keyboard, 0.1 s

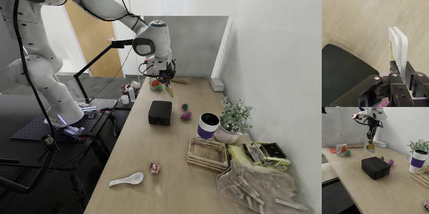R 43 354 691, 16 95 26, 85 -26 45, 14. Camera 539, 0 62 78, 100 0 0

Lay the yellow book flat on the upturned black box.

> a2 f1 s6 i2 q2 l2 x14
